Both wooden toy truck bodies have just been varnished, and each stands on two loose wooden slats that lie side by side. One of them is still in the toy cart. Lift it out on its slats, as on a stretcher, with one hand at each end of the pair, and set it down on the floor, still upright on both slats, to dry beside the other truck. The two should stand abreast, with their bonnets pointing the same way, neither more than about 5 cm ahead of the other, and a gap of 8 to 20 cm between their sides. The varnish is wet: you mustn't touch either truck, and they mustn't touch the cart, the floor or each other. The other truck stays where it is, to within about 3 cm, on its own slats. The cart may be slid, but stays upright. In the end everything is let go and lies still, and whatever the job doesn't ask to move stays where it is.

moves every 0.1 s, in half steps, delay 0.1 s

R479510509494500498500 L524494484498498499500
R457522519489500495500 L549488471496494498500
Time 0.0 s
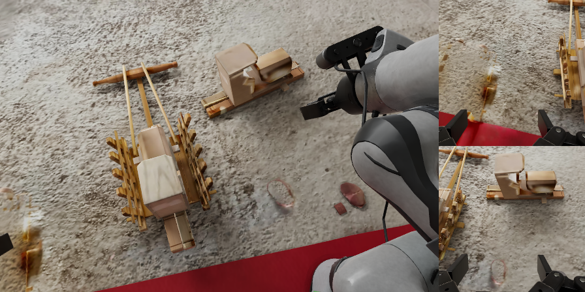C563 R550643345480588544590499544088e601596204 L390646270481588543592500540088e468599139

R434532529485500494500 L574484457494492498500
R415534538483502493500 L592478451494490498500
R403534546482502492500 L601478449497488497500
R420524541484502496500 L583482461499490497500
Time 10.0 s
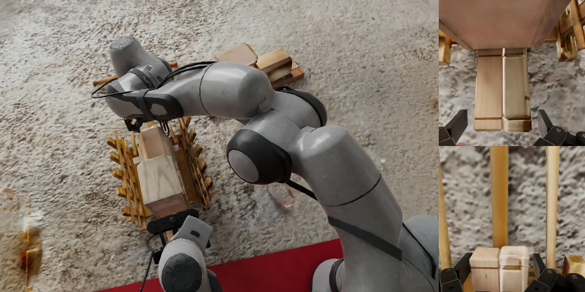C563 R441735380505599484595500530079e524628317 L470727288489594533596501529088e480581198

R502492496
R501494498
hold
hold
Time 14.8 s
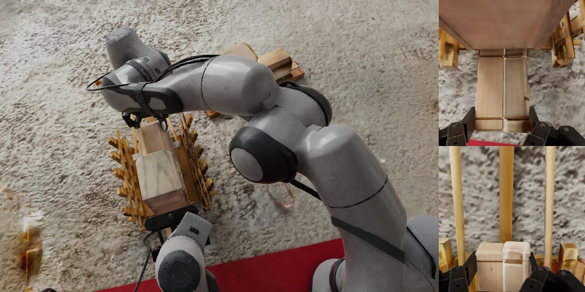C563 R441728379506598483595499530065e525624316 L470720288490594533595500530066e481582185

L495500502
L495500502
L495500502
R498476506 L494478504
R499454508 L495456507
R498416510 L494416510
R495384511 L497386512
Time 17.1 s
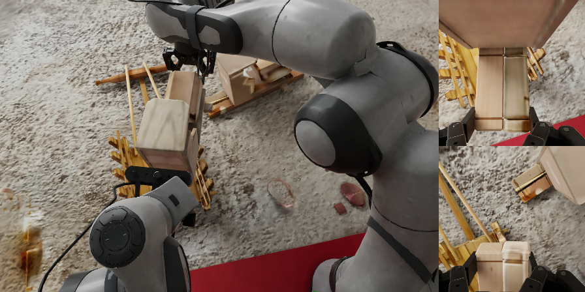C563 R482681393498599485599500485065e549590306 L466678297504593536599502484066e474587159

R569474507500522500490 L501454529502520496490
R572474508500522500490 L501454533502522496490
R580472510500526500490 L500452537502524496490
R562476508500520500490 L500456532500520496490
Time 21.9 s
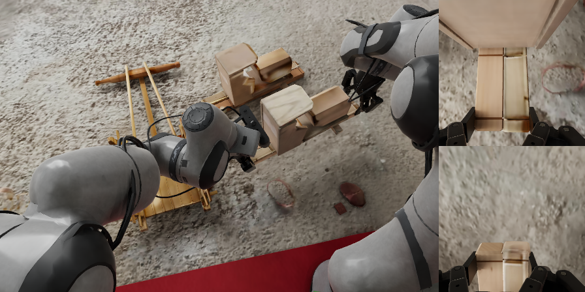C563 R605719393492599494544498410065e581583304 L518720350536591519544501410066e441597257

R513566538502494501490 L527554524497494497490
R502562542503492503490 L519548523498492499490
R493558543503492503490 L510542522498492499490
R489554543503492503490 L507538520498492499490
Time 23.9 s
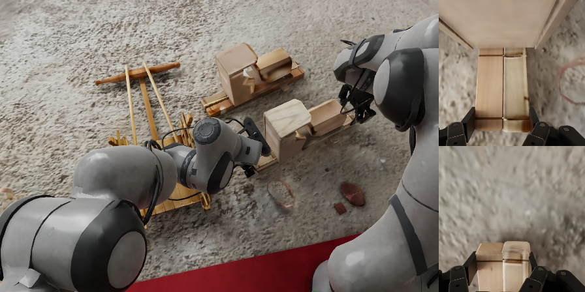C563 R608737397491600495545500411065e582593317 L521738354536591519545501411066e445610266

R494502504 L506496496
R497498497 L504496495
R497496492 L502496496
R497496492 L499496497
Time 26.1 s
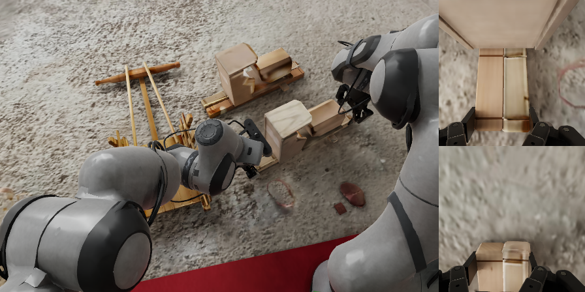C563 R607740398491599495546500411068e583595319 L522739353536591519547500412069e446610266

R500500500500500500524 L500500500500500500523
R503502497500500500517 L495504496499502502516
R508506490498500499508 L489516491497502503507
R509510489 L486522488
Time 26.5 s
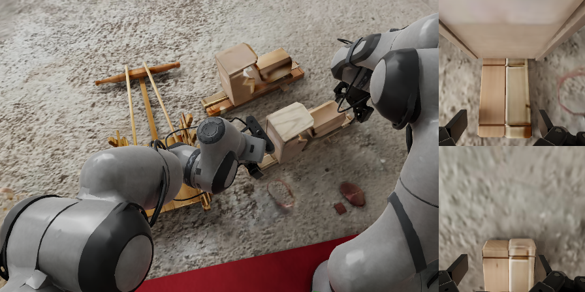C563 R606739399490599496547501411089e583595318 L523736355537591520547501412088e447609266

R506510490 L486522488
R506510492 L487520490
R503508493 L492514494
R502508496 L496508498
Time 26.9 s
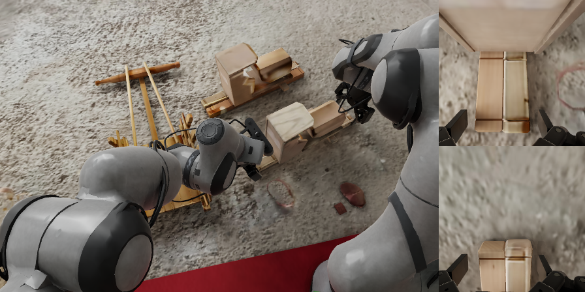C563 R607739398490599495546500411089e583595318 L521739353535592518547499412088e447610266

R503506499 L499504502
R504504502
R505484504 L496482500
R507462505 L489462495
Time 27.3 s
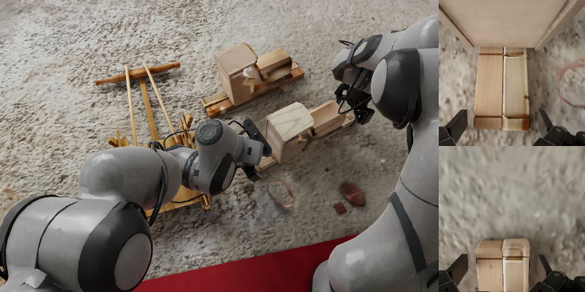C563 R607740397490599494546500411089e583594318 L521739353535592518547499412088e446609265

R510424506 L474428489
R514388508 L463396480
R515362506 L450372469
R511348505 L443362459
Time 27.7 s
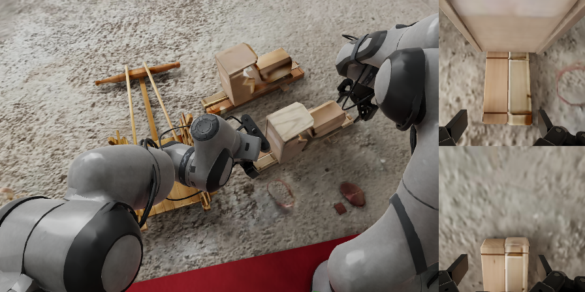C563 R609728399490599495547501412089e583590313 L518728353537591518547499412088e442603261

R504386500 L456396460
R500428496 L470434462
R496468494 L487470469
R497492492495504496500 L497490475
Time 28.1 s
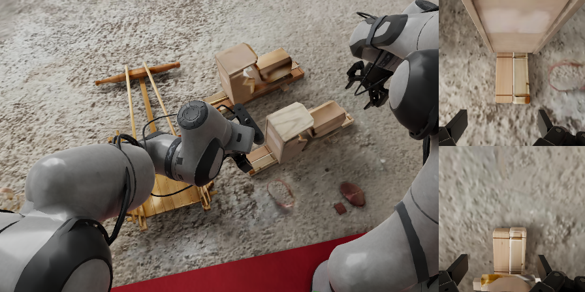C563 R610716400489599496547502412089e583585308 L513718351535592519547500412088e438596256

R496500494 L503494482
R497498497 L503492488
L500488494
R504498500 L499488497
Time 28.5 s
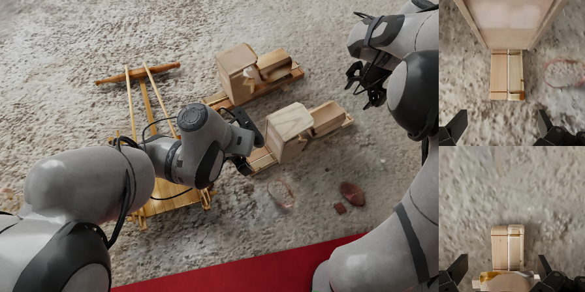C563 R609716399491599494546499411089e582585308 L513718349536592517546499411088e439595255

R504498500 L498490499
L498494499
hold
hold
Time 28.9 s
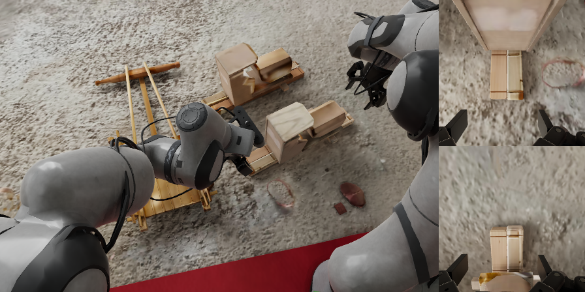C563 R610716399491599494546499411089e582585308 L513717348535592518546499411088e439594254

hold
hold
hold
L503500503
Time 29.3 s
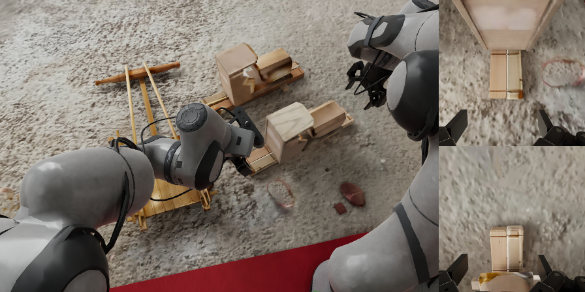C563 R610716399491599494546499411089e582585308 L513717348535592518546499411088e439594254

L503500503
hold
hold
hold
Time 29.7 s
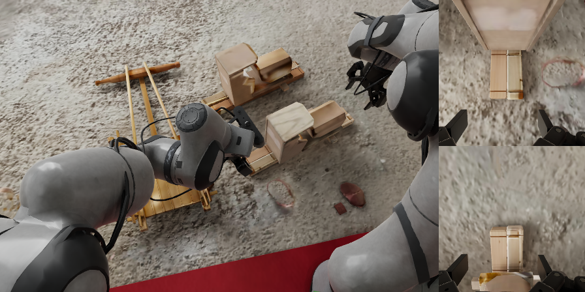C563 R610716399491599494546499411089e582585308 L513717348535592518546499411088e439594254

hold
hold
hold
hold
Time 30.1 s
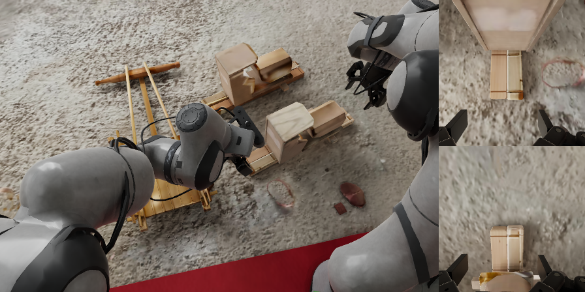C563 R609716399491599494546499411089e582585308 L513717348535592518546500411088e439594254

hold
hold
hold
hold
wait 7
done
